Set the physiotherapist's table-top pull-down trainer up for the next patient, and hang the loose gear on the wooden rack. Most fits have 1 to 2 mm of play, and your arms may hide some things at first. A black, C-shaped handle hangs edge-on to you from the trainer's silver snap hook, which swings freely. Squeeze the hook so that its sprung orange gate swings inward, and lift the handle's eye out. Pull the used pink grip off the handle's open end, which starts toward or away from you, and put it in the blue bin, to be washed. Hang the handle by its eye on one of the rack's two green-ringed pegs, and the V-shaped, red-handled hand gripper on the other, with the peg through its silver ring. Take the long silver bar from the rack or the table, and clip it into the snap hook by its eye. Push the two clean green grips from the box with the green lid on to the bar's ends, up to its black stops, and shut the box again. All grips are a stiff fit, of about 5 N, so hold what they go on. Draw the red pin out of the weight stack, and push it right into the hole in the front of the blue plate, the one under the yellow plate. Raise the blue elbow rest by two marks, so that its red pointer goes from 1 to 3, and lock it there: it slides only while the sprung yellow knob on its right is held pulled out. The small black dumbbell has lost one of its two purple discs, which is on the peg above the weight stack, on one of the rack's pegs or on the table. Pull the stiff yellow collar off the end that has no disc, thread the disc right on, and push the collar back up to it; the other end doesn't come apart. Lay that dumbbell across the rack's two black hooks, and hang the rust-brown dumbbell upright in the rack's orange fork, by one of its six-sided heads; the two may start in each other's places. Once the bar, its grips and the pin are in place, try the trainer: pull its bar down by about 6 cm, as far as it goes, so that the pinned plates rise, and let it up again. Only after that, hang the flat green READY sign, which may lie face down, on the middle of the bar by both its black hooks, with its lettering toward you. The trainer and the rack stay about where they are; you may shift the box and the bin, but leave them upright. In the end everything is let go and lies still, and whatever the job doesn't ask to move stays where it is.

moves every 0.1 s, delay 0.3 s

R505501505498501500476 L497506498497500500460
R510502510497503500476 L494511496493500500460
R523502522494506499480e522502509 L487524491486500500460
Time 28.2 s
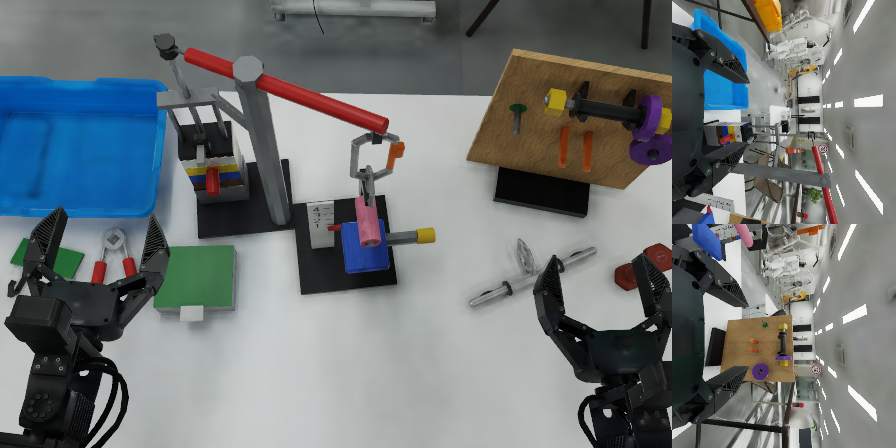C570 R578692316495508600600505505103e565649180 L435685326506515599600505493104e426647181

R532505532490508498492e530503515 L482534488480500501460e476489498
R535502540489508497500 L475545484473500501472e470489505
R537501544489510498500 L472551482469500501482
R535498540491509499500e527504534 L469550483469500502492
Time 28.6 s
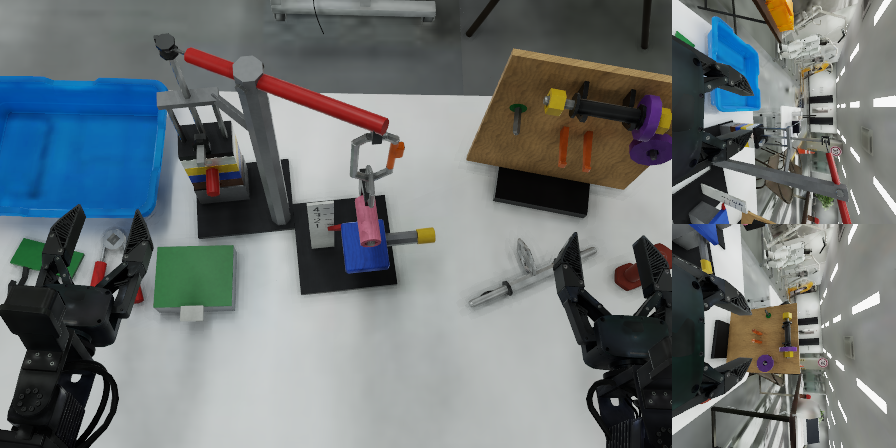C570 R586695321503517598600505496080e568650183 L432693323506530595600503493062e423645181

R530496535493507499500e531500532 L469548486469500502500
R518498524495503498500 L468546488470499501500
R510498516497502499500 L470542491473499501500
R504500507e514497507 L477534495478500501500
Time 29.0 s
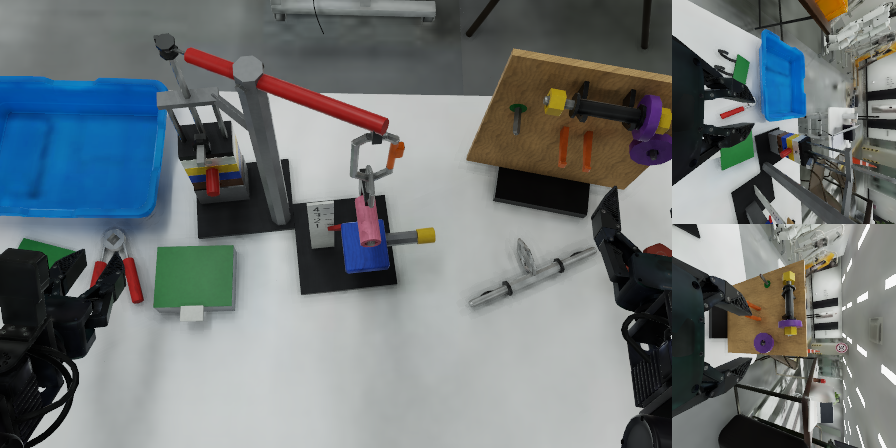C570 R601698336516533593598503482080e577652193 L421717313505570571600501492040e413643189

R501498503e517495503 L482527498482500501500
L488517500489500500500
R498502499 L492510502494500500500
L496505500497500500500
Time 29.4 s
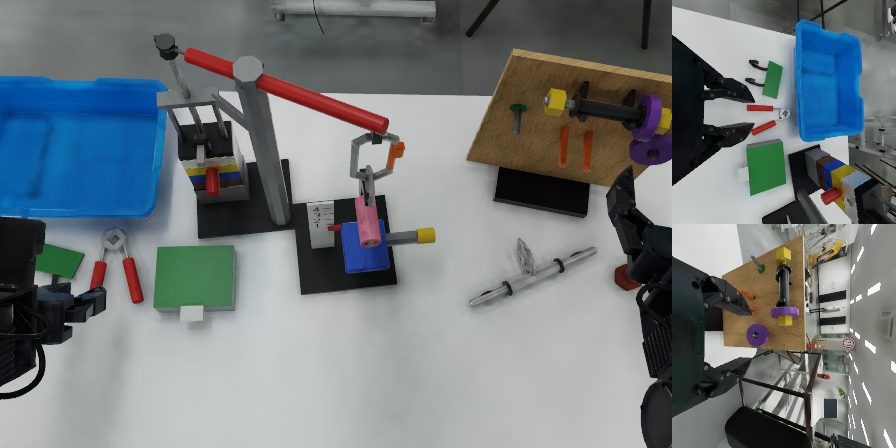C570 R606697341520537591598501479080e583651199 L410737307503593536600500492040e408643208

Re506498500
Re506498500
hold
hold
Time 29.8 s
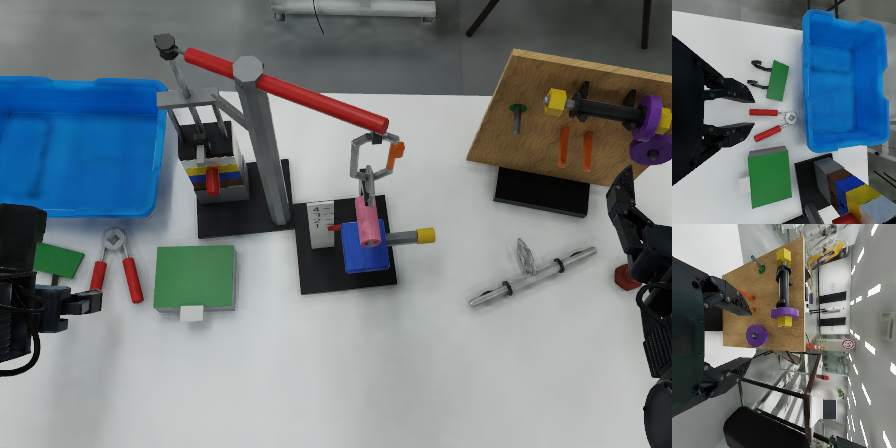C570 R605698341519537591598501479080e585650199 L408739307503595532600500492040e407643215

hold
R501503508499500500493 L500508504499500500494
R502505516497500501493 L500517507500500500494
R503505524496499501494 L502524512501500500495
R504504529497499501500 L503528512
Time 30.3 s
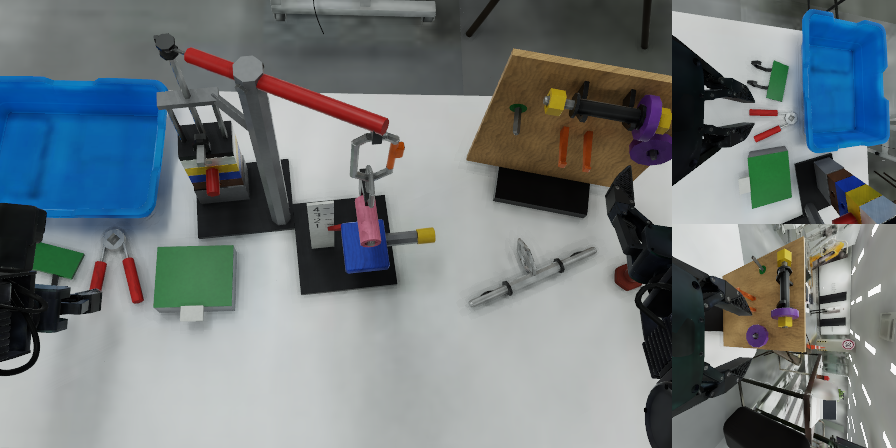C570 R605699341519537591598500479079e586650200 L408740307503595531600500492039e408643216

R504503524 L504522510
R502501519e507497519 L503515508
R501501510500500500469e508497510 L502507505500500499472
R502499505500499499469 L502502503500500499472
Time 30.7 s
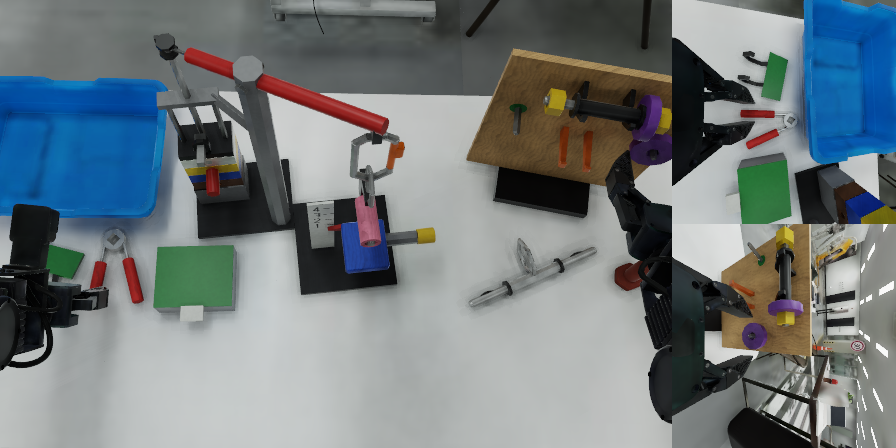C570 R607702350518543589598501480073e588650209 L408750311502595531600500492035e411644222

R501498502500500499476 L501499502500500500480
R501499501500500500486 L501500501500500500491
R500499501500500500486 L501500501500500500491
R500499501500500500486 L501500501501500500491
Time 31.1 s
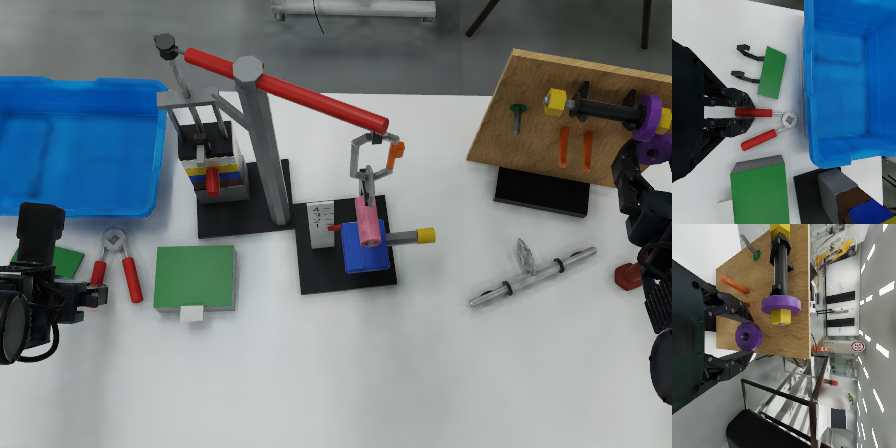C570 R607703352518543589598500480056e589650212 L408752312503595531600499492017e412644225

hold
hold
hold
hold
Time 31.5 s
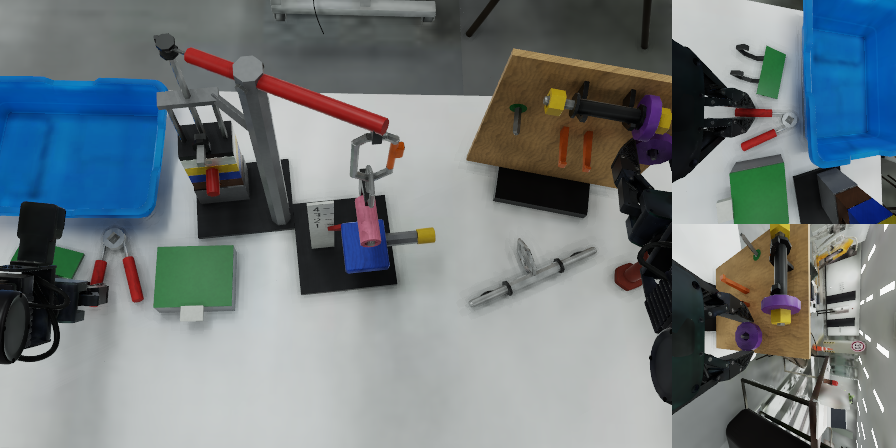C570 R607703352518543589598500480056e589650212 L408752312503595531600499492017e412644225

R499498491
R497496482
R497497470
R495496464
R496498469
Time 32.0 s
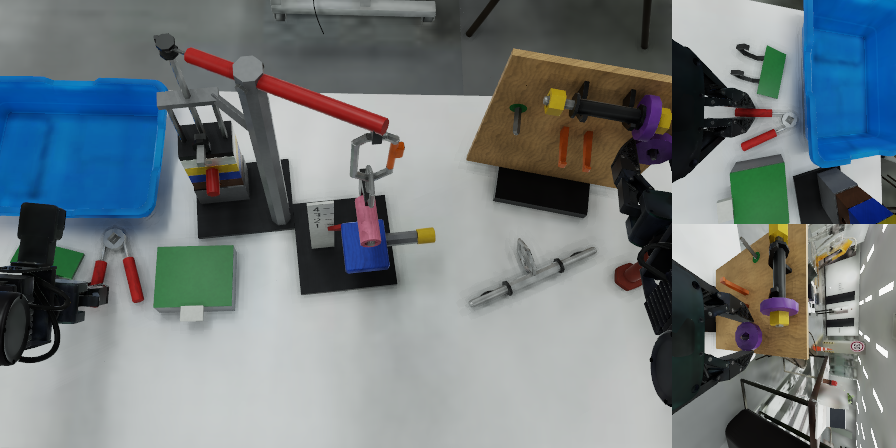C570 R607702351518542589598500480056e590649210 L408752312503595531600499492017e412644225

R498501476
R497502485498498497490
R494503490497496494490
R485507489494491486490
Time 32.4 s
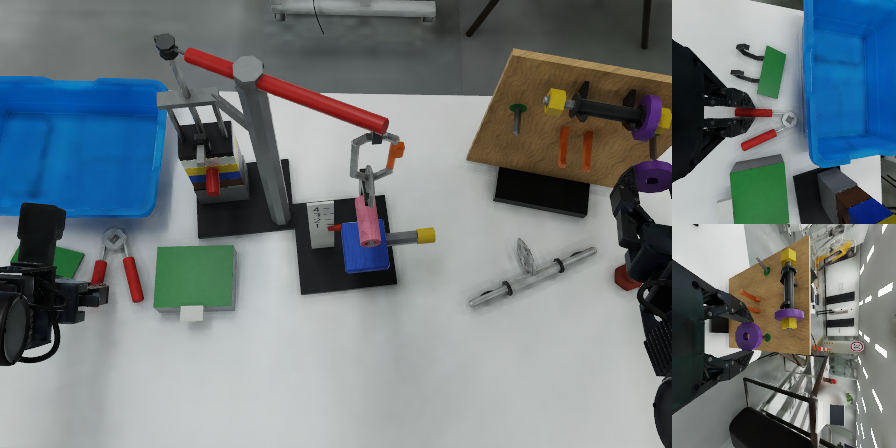C570 R604700339517542589598500481056e591648199 L408752312503595531600499492017e412644225

R476511484491487479490
R465514479487480472490
R457517475485475467490
R454516475485471465490
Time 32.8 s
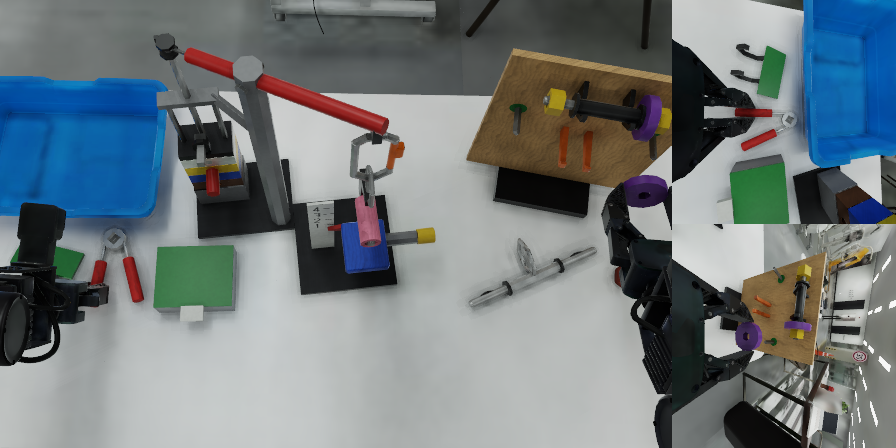C570 R599703334516547587598480492056e596645197 L408752312503595531600499492017e412644225

R451516476485469466490
R451514478487466467490
R450514479487464467490
R452515481488463468490
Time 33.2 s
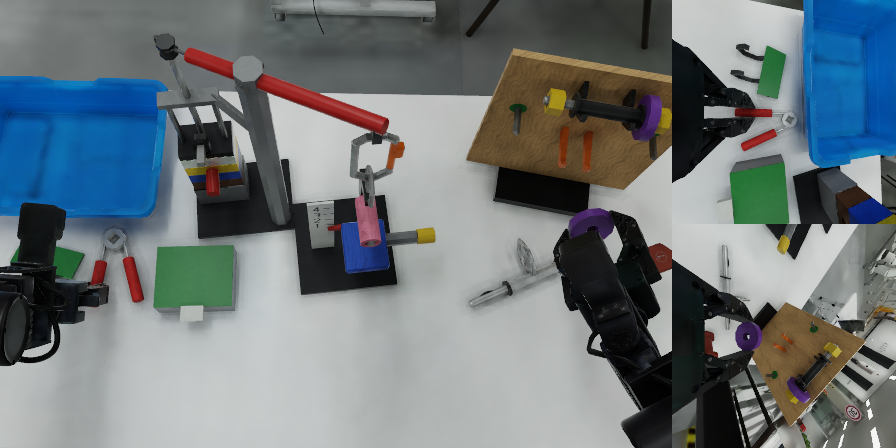C570 R581711323511562578572441537056e607639204 L408752312503595531600499492017e412644225

R450513484490462470490
R452513485491461471490
R453513486491460472490
R454513489492458474490
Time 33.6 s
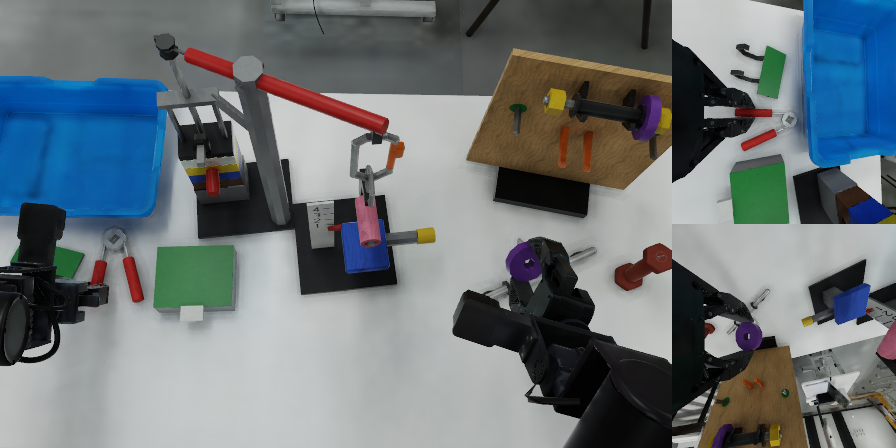C570 R564718315504573568519432571056e612634220 L408752312503595531600499492017e412644225

R452513490493457476490
R454513491494456477490
R453513491495455479490
R454513493496455481490e472489536
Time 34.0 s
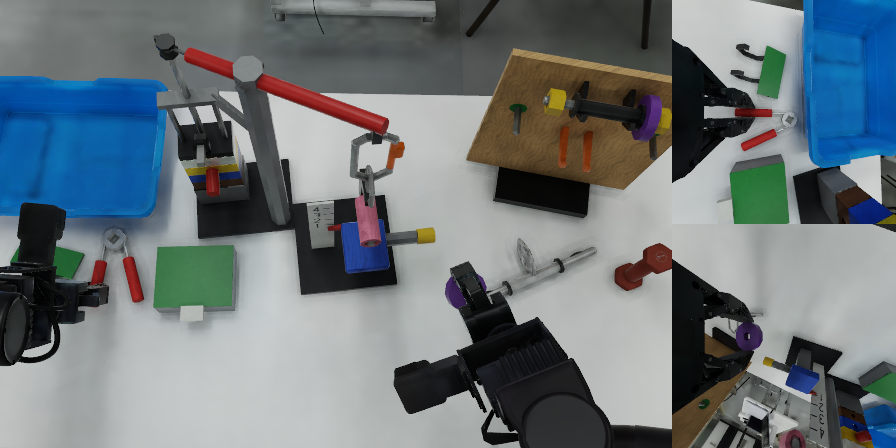C570 R542726305496584554444454568056e607628243 L408752312503595531600499492017e412644225

R452514493496454482490e465490535
R452514494497454484490
R451513495497453486490
R453513496498454489490
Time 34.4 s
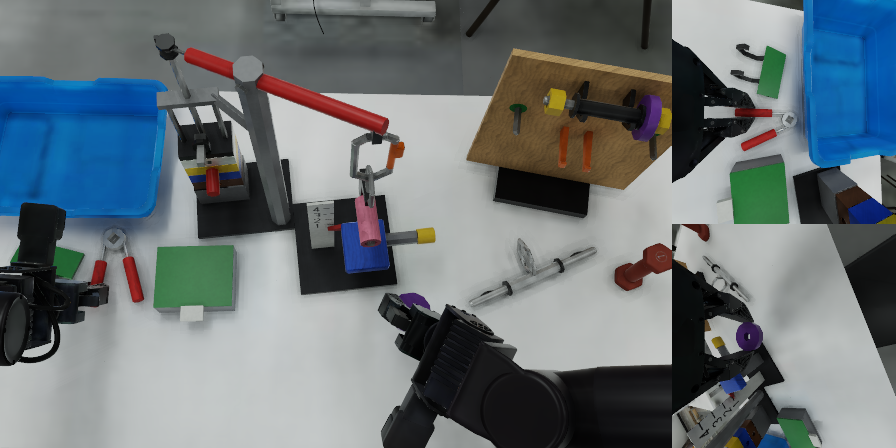C570 R526733300490590541406478526056e598624257 L408752312503595531600499492017e412644225

R454512498499455491490
R461511498500461493490
R466508499501467495490e452499504
R476512499501476496490e465508496
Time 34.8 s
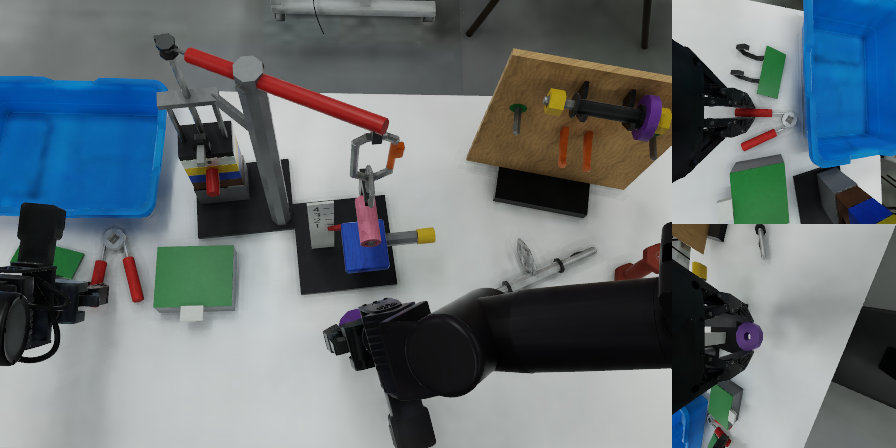C570 R505741295483596524411496454056e577619271 L408752312503595531600499492017e412644225

R480516497500484498490
R488521495499492499490
R495525497
R499521497e493520485
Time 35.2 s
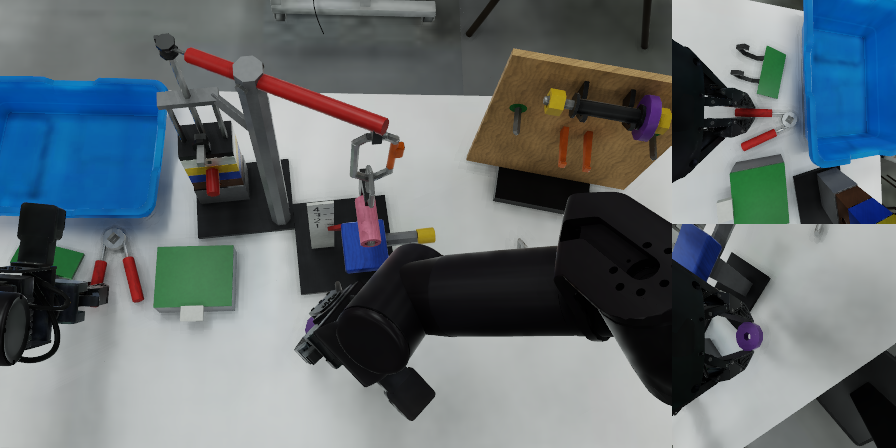C570 R495745296480596518433500426056e561619273 L408752312503595531600499492017e412644225

R499516495e497517487
R497508495
R498503497
R499502496
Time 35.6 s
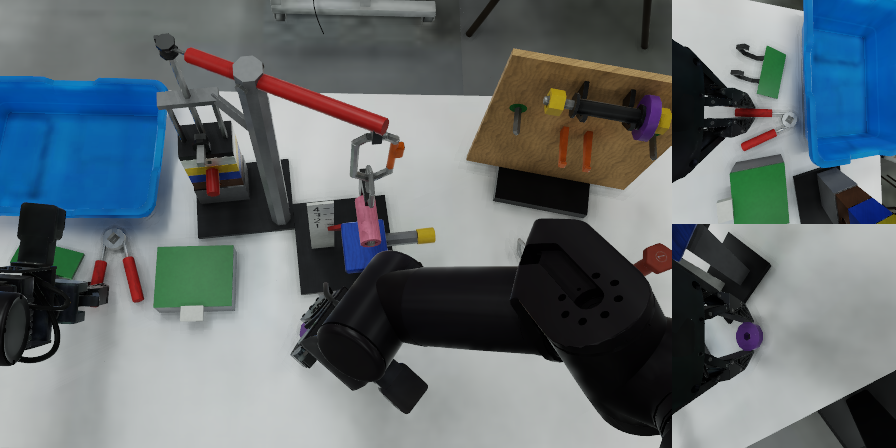C570 R494752296481597517436501423056e555624269 L408752312503595531600499492017e412644225

R499502496
R499502496
R499502496
R499502496
R499502496
R500502496
R499502496
R499502496
R499502496
R499502496
R499502496500499500514 L500493495
R499502496500499500510 L500485490
R500502496500500500507 L500475483499502500490
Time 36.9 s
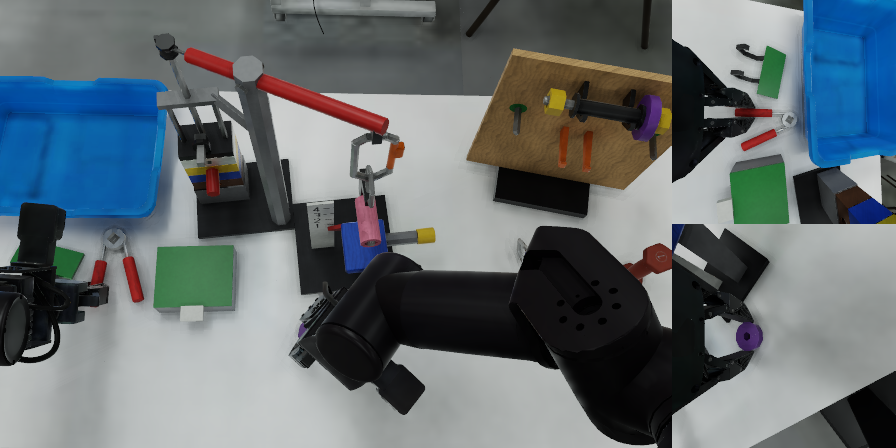C570 R493753296480597517436501423056e554626268 L408752312503595531600499492017e412644223

L502469478500503499490
R499492500500500500510 L512470486502512496490
R500483501500500500510e516499503 L522475491502520493490
R499471504499503503508e527496506 L533469497506528490490
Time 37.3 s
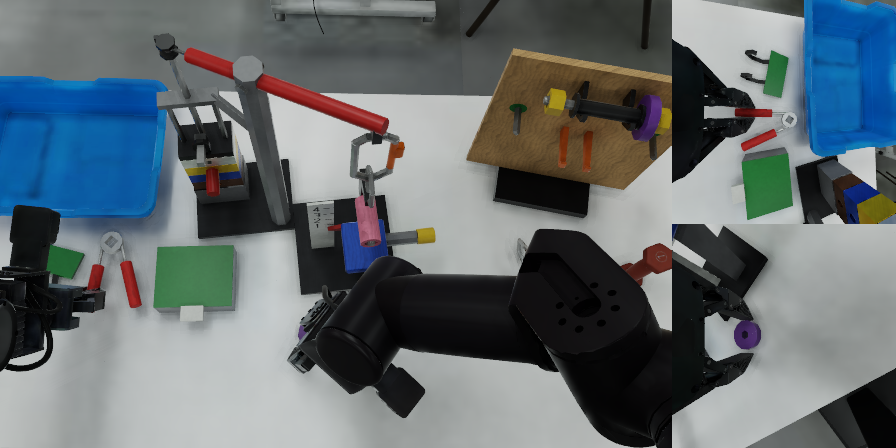C570 R493754295480597517436501423065e555626268 L410744308504595531600498491017e408643219

R498466502497506505500 L541463498510534488490
R500465502494514510462 L543462495513537488490
R500466504491521516461 L546462494515537487490
R505464503485528520469 L546462494518535487490
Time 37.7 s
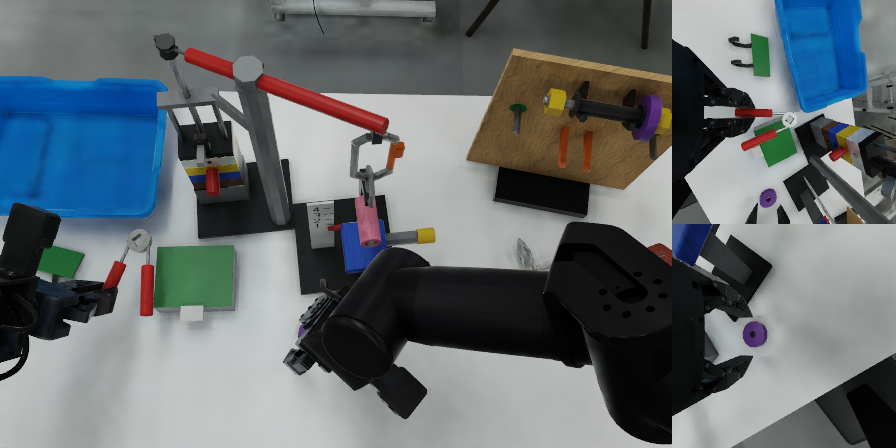C570 R493746294479596516435498424074e562625269 L422730307528590534590487459017e398635213

R505460499480532523488 L545462496521532487490
R505457502477532522500e554505476 L546462496524530485490
R506458501475531521500 L547462499526528484490
R504457500472530520500 L547462502529524484490
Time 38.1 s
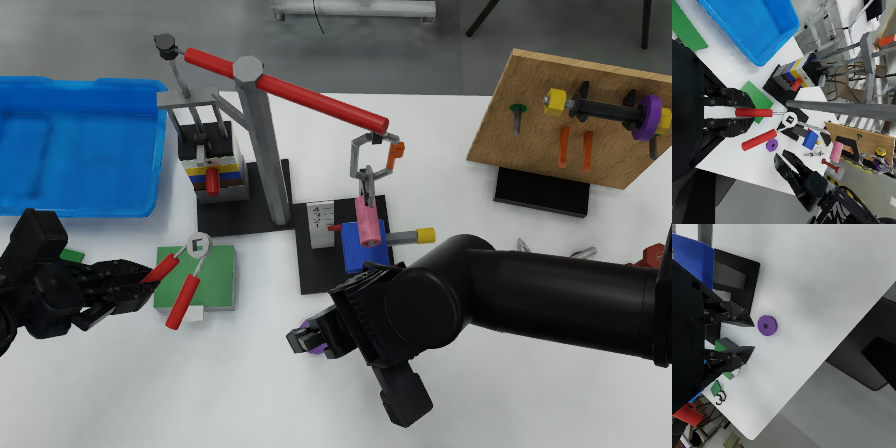C570 R491729294456589509417463458036e583623266 L445710306567568530548491412017e391629211

R506459499470527519500 L549459505531521483490
R505459501468525518500 L546462505529518483490
R505460501466523517500 L543464507528514483490
R505461501464520515500 L535471507523509486490
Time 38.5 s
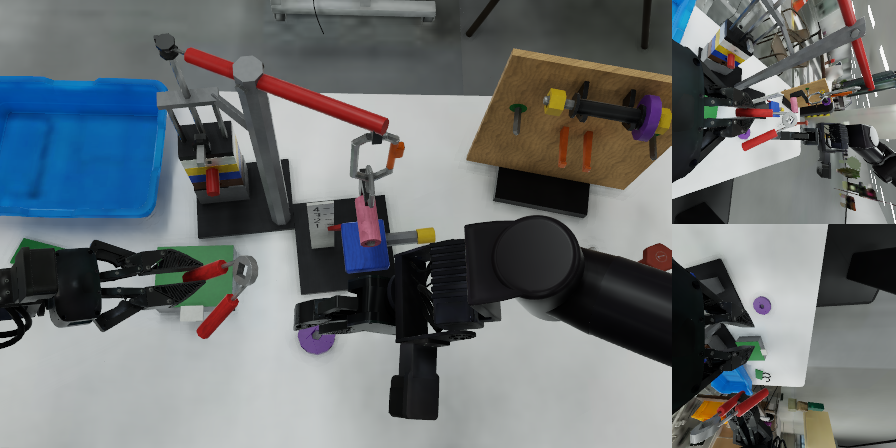C570 R492713293434575500425434508036e597624258 L463695304588542522516519403017e398635215

R505461500462518514500 L529476507518506488490
R505464500464514512500 L518484506512504492490
R505467498466511511500e505508486 L513490505508502495490
R503473499472508509500e504507488 L505495503504501498490
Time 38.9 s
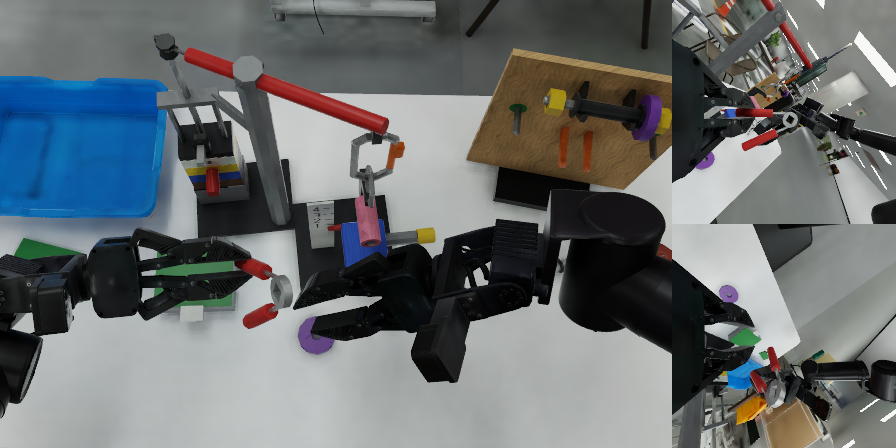C570 R492692292413549490459441569036e604625252 L480681304599511513506553416017e414645228

R502479498477505507500 L502499502
R501486498485503504500
R501491500492502502500
R501496499496500501500
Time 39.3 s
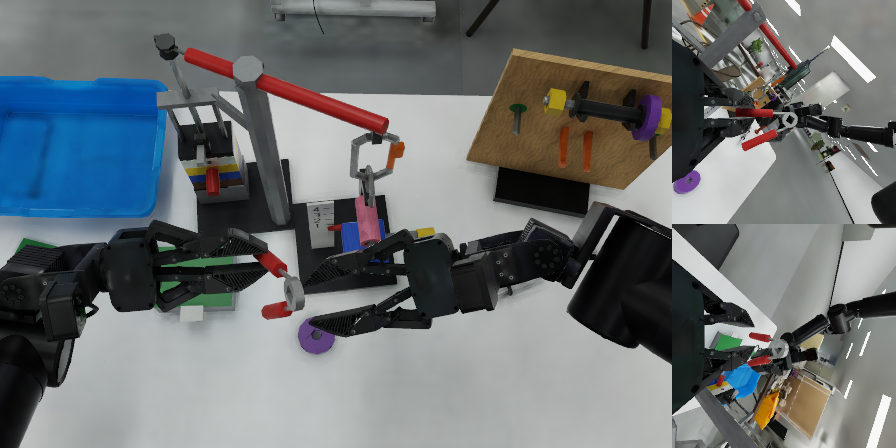C570 R493680291406529484475471592036e605627248 L483678305599506512506559419017e421646233

R501498500
hold
hold
hold
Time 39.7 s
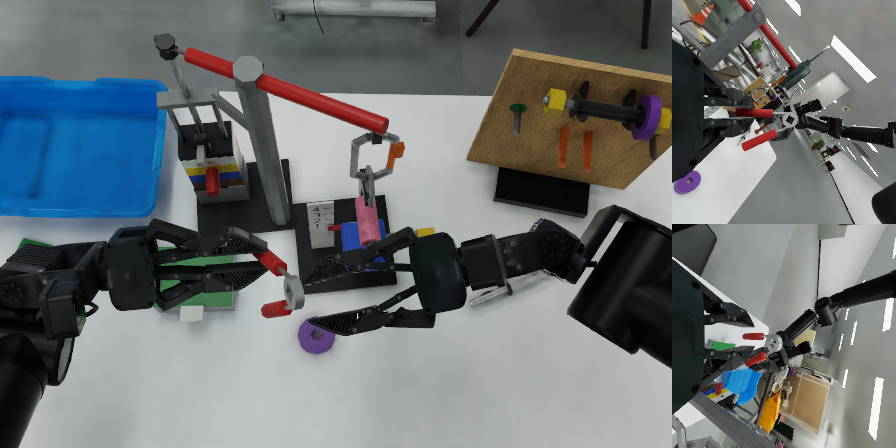C570 R493678291405526483477478595036e605627248 L483678305599506512506559419017e421646233

R493501499501501500495
R486503498501501500495
R480505494
R477507494
R481507494
R486505495
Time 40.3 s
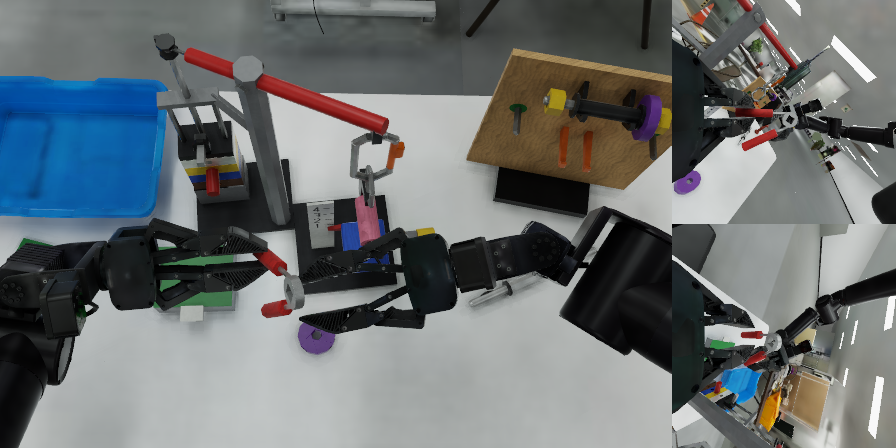C570 R489678291405526484478477595032e604628248 L483678305599506512506559419017e421646234

R494504497500501500475
R498502498500500500475
R500502498500500499482
R500501500500500499490
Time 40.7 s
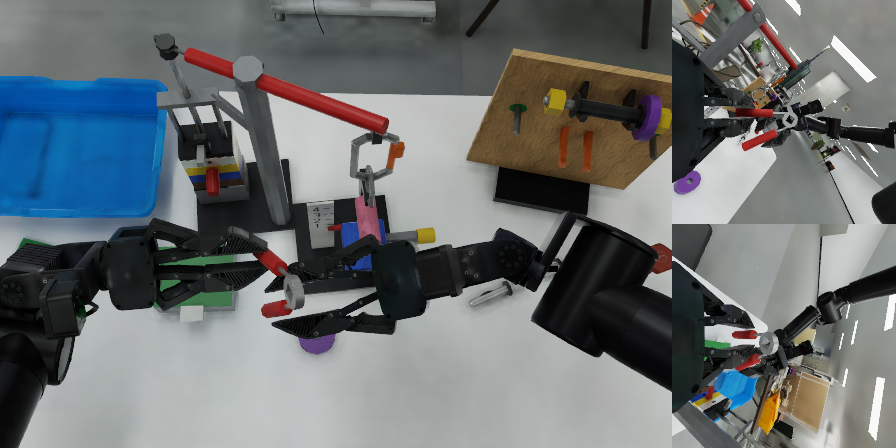C570 R483680290405526485479477595025e601630249 L483678305599506512506559419017e421646234

R500501501500500500490
R500501501500500500490
hold
hold
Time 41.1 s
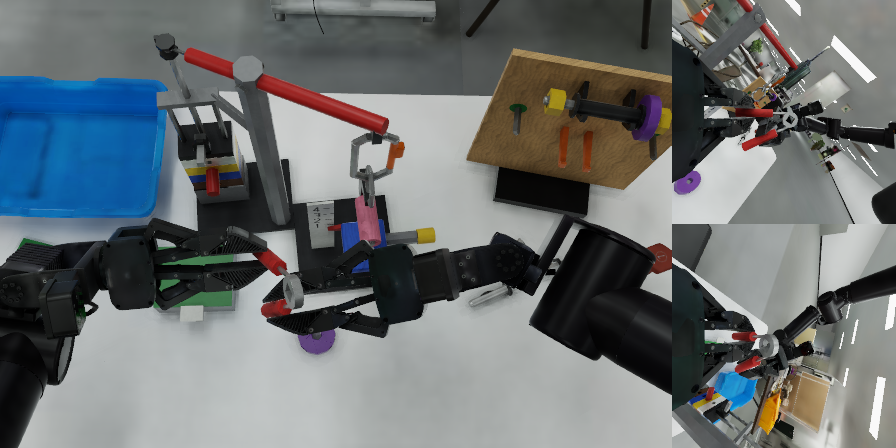C570 R483680289405526484478477595017e601630249 L483678305599506512506559419017e421646234

hold
L500499500500500500514
L500499500500500500510
L500500500500500500508
L499502500
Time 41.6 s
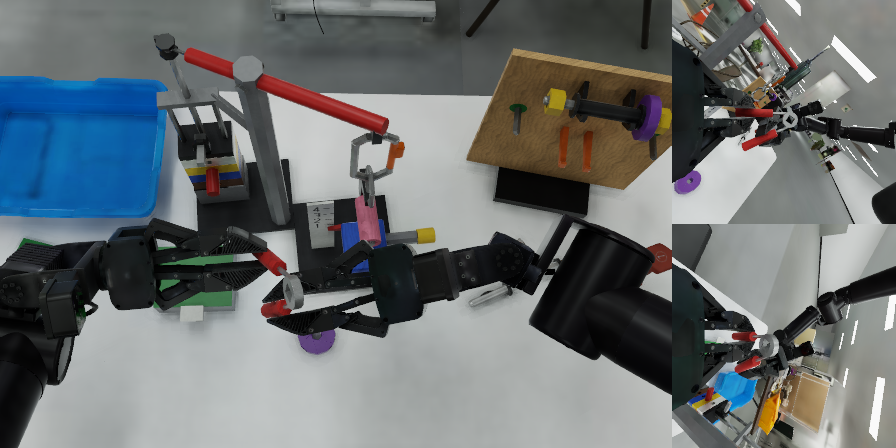C570 R483680290405526485478477595017e600631249 L483678305599506512506559419018e421646234

hold
hold
hold
R506499501499503500490 L491499499
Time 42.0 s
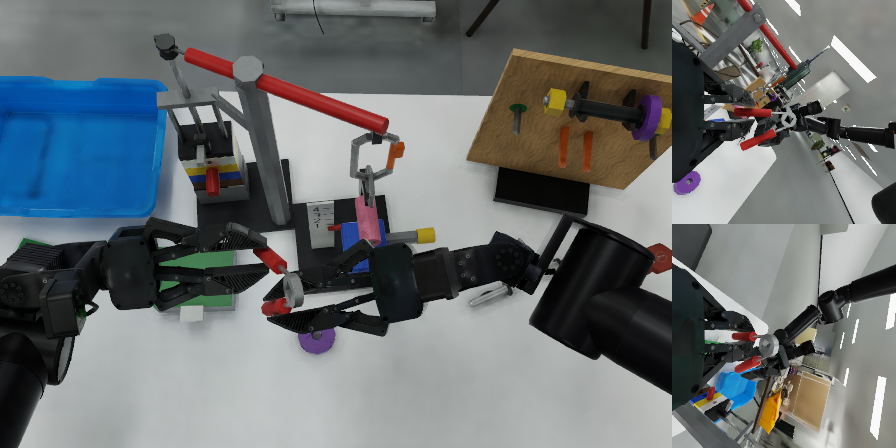C570 R483681290405526485479477595017e601630249 L483678305599506512506559419026e421646233

R512499503498506500490 L483499497
R528502508494514499490 L477502500497497502500
R539502513492521499490 L476505502495494503500
R554507516490526499490 L480513508489486505519
R561509518488529499490 L486521514483479507519
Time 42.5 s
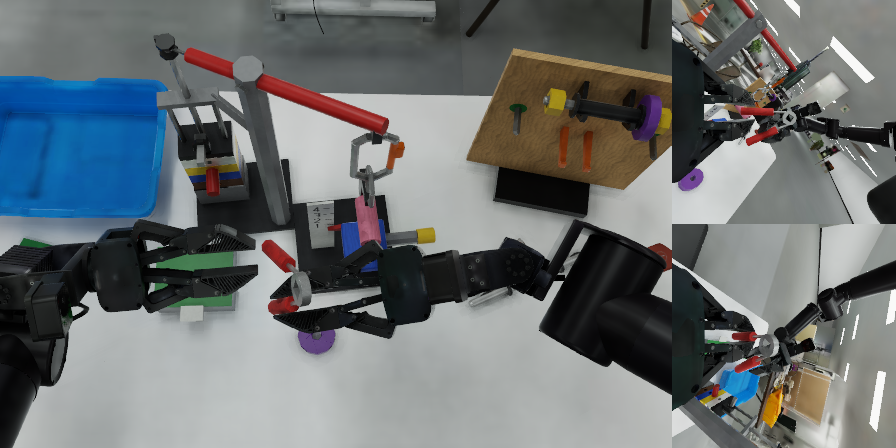C570 R486680291404526491485479597017e605629246 L479678305599506512507558419026e419645232

R565515519487530498490 L487525513480474506514
R564516519487529498490 L488527513478471505505
R563518520488528498490e520485470 L490529512479469503500
R562518521489527499490e515487474 L491527513481468502500
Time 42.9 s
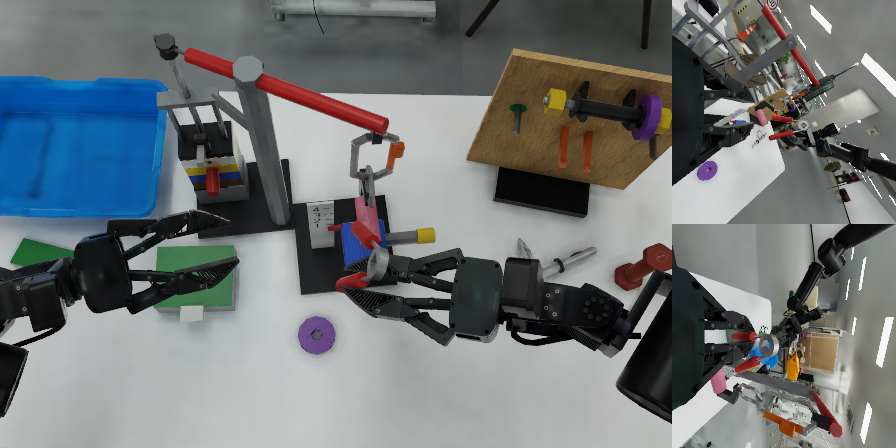C570 R510682301408527529530496595017e620621232 L471685314590519539529541413043e409643217

R561521521489527499490 L491527514483467500500
R560522522489526499490 L493524516485466498500
R558521524489526499490 L493524518488465495500
R558522525490526499490 L494522520490464494500
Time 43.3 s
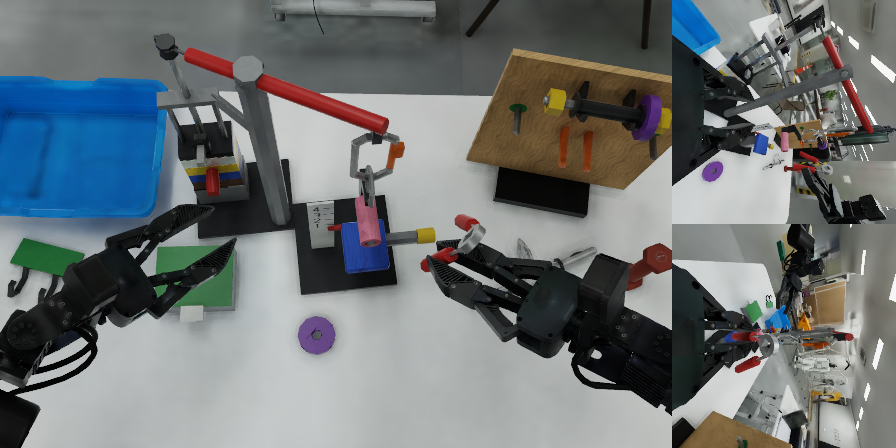C570 R533688309424534556561509578017e626616223 L466696321566536566563521425043e407642201

R556523526490525499490 L493524520492464494500
R556524528490525499490 L495520522496464493500
R554522530490524499490 L496519519498470494500
R552522531491524499490 L498517515499475495500e534508520
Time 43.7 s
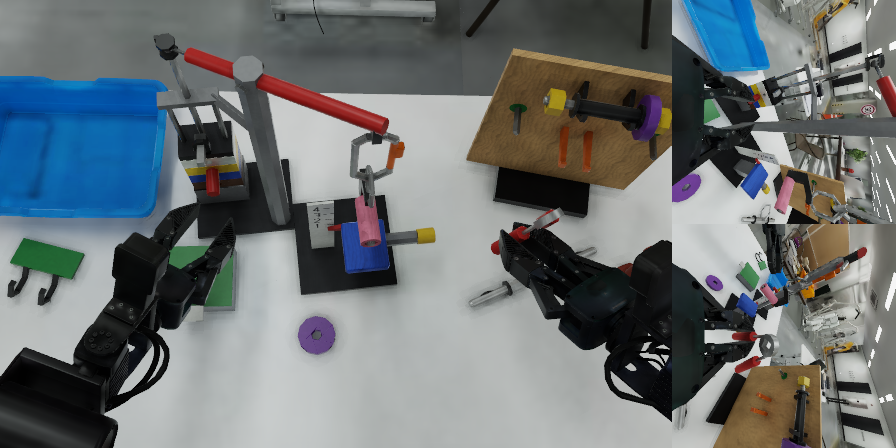C570 R561699320454546576588520542017e628614220 L460708330522549585595507471043e425650196

R550520534492524499490e489517505 L496509512500483497500e512504518
R546520534492523499490e486520507 L501506508500491498500
R538517528493520500490 L500501505501496499500
R530513523494516500490 L502501502e487499507
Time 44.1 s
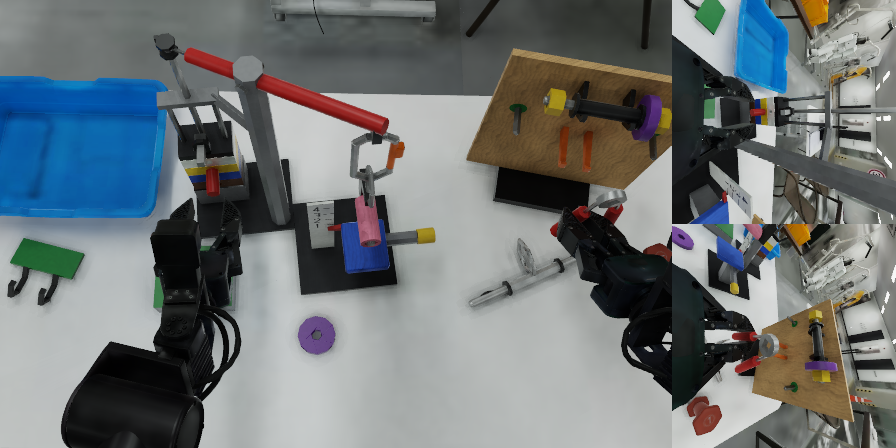C570 R581708331479557580597522510017e626616222 L458715335494550586600501506043e441655199

R519507518497510500490 Le479498507
R512502514499506500490 L499499502
R505501506499503500490 L500499502
R502499503
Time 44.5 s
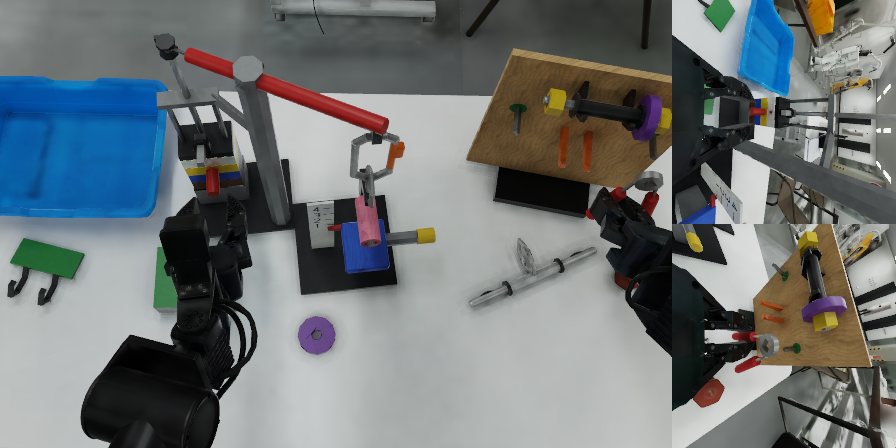C570 R597715341501565576596521480017e622623226 L458716336490550586599499512043e441655203

hold
hold
hold
hold
